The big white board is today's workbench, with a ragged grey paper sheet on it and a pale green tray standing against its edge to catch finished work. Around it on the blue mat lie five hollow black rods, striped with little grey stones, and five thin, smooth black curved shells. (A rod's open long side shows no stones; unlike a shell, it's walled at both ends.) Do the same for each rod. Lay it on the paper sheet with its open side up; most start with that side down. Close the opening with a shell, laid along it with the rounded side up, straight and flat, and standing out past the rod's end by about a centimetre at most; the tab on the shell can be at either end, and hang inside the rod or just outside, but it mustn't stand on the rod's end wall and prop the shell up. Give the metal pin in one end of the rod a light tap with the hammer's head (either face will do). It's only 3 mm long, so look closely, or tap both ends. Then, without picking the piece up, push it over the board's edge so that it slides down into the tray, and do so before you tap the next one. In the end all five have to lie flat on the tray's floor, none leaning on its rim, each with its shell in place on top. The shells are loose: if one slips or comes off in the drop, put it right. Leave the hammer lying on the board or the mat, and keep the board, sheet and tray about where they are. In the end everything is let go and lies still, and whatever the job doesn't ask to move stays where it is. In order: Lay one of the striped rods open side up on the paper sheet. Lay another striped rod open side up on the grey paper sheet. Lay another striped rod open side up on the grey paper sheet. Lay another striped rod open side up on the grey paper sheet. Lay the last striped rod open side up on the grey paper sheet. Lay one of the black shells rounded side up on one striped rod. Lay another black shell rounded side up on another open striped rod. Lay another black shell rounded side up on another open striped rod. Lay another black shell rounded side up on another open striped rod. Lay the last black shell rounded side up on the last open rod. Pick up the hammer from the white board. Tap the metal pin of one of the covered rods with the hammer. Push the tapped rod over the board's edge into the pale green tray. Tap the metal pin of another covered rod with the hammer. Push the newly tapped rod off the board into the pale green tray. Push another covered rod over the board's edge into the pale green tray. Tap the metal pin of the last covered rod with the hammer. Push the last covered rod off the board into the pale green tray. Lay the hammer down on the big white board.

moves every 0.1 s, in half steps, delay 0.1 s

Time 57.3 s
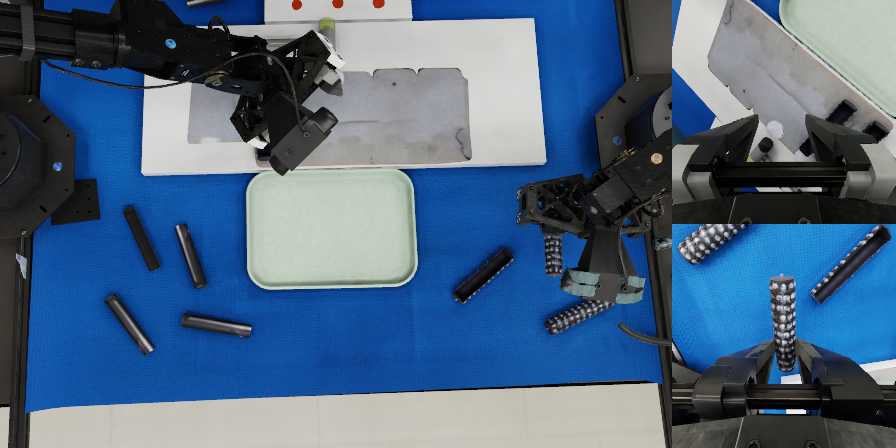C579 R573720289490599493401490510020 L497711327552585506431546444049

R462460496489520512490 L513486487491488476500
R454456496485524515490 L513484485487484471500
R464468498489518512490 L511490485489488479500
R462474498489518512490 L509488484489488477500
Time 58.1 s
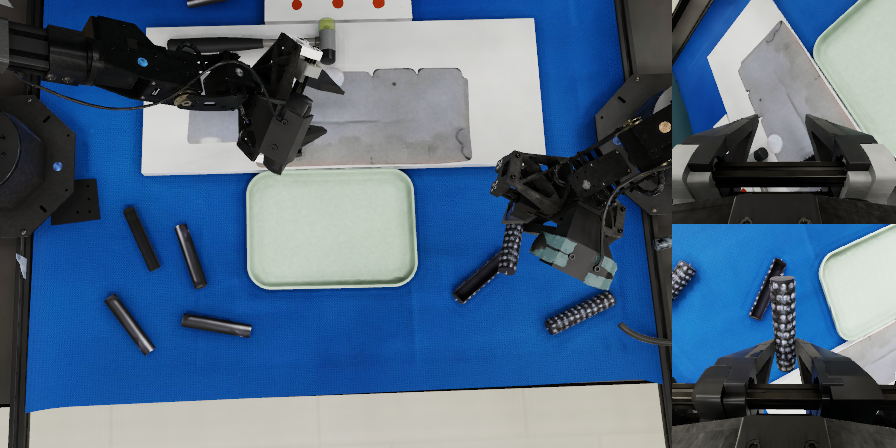C579 R555705287464591481412474541020 L500707324575566509463552423049

R447504509483526515490 L499472480480492465500
R447506513481526517490 L495474480482494467500
R447508515481528517490 L495472480480492467500
R449510516479528517490 L491470480478492467500
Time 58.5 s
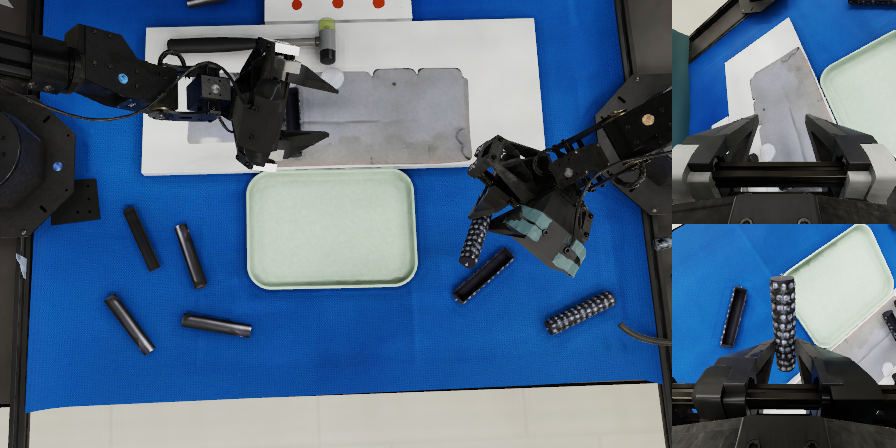C579 R544703287449583478424469557020 L499703322586551508480546413049

R451510518479526517490 L487468477476492467500
R453512522479526517490 L483468479475494469500
R455514526479526519490 L481466477473494469500
R457512528477526519490 L481462477473496469500
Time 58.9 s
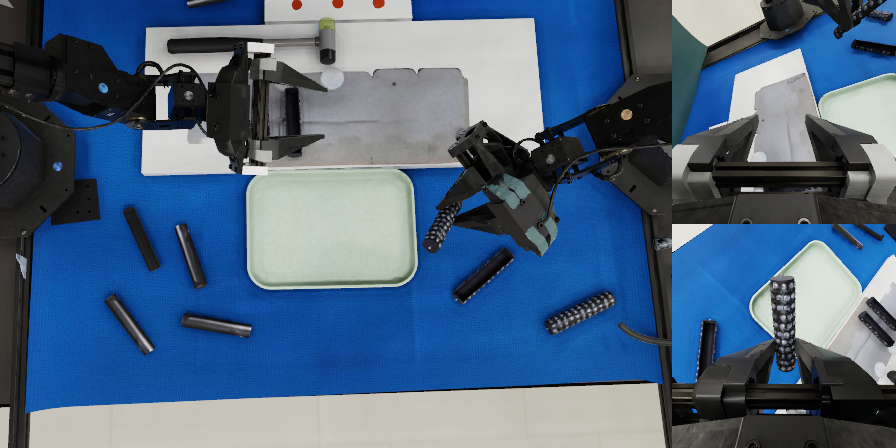C579 R533702290434571476439467572020 L496697320594535507494534406049

R458510532477528521490 L477464477473498469500
R460508536477526523490 L477462479473500469500
R464506538475524523490 L479460479473500469500
R468502541477522523490 L495462480475502471500
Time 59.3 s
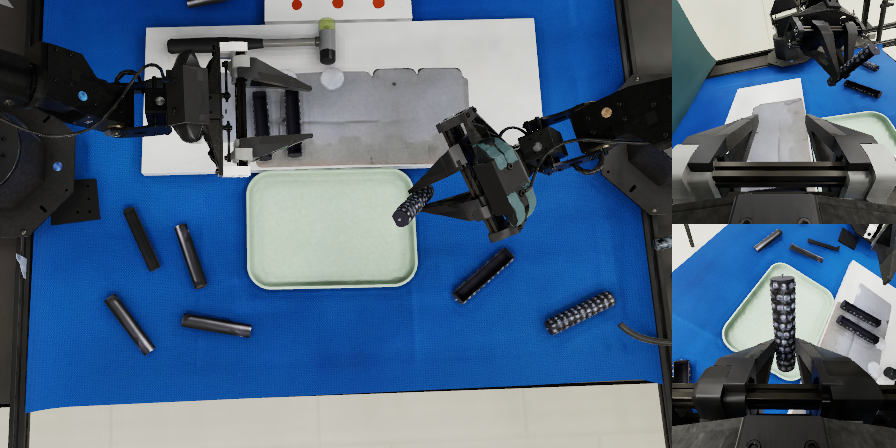C579 R525701295419555479458472586020 L492690318598517506503518402049

R472500543479520523490 L511464481475504473500
R476498543477520525490 L523476483481504479500
R480498547477522525490 L533484484487504485500
R482494549477520527490 L539486488492504490500
